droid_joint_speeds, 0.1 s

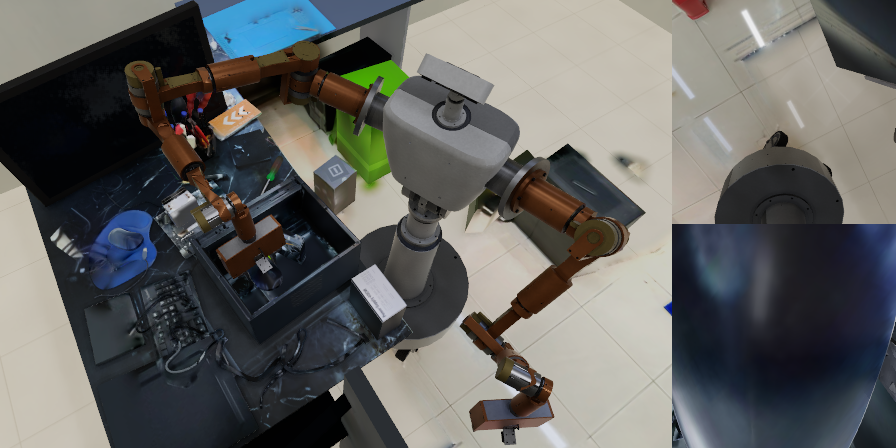R joints 10 51 8 -97 98 84 -2, 540 -215 213, 2 9 -100, 97 -25 0, 70. L joints 41 102 -106 -116 19 146 -33, 481 463 89, 13 1 -99, 65 -76 7, 84. Base. Camera 826 244 1285, -41 -31 -86, -60 80 0

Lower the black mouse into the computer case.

[-0.37, 0.10, -0.18, 0.00, -0.36, -0.37, 0.05, 0.24, 0.00, 0.00, 0.00, 0.00, 0.00, 0.00, 0.00, 0.00, 0.000, 0.000, 0.00]
